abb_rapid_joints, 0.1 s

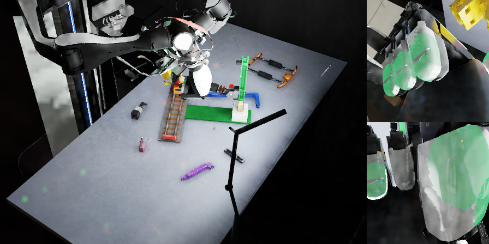R joints 6 -93 88 1 -69 -34, 394 -2 185, -71 40 -58, -68 -20 70, 13, tips 34 91 71, 35 53 75, 22 75 8, 38 73 -4, 53 71 -16. L joints -2 -74 79 128 -80 -114, 252 66 270, -100 -8 5, 4 -79 -61, 12, tips 28 -91 77, 26 -52 78, 19 -74 16, 36 -73 4, 52 -73 -7. Camera 999 -866 1044, -40 59 -70, 83 56 0
T_ROB_R: MoveAbsJ [5.9,-93.2,88.4,0.7,-68.5,-34.4], vmax, fine, tool0;
T_ROB_R: g_MoveTo 12.6;
T_ROB_R: Set_thumb [34.2,90.9,70.6];
T_ROB_R: Set_index [34.6,53.4,74.7];
T_ROB_R: Set_middle [21.7,75.0,8.3];
T_ROB_R: Set_ring [38.1,72.6,-4.4];
T_ROB_R: Set_little [53.3,70.8,-16.1];
T_ROB_L: MoveAbsJ [-2.4,-73.9,79.2,128.1,-80.1,-114.3], vmax, fine, tool0;
T_ROB_L: g_MoveTo 11.7;
T_ROB_L: Set_thumb [27.7,-91.4,76.6];
T_ROB_L: Set_index [26.1,-52.3,78.4];
T_ROB_L: Set_middle [19.1,-73.8,16.0];
T_ROB_L: Set_ring [35.5,-73.3,4.2];
T_ROB_L: Set_little [51.8,-73.2,-7.4];

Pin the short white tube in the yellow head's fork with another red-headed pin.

T_ROB_R: MoveAbsJ [6.2,-93.8,88.1,-0.1,-69.3,-34.0], vmax, fine, tool0;
T_ROB_R: g_MoveTo 3.5;
T_ROB_R: Set_thumb [34.2,91.6,70.8];
T_ROB_R: Set_index [34.6,53.2,74.8];
T_ROB_L: g_MoveTo 0.0;
T_ROB_L: Set_thumb [27.7,-91.7,76.7];
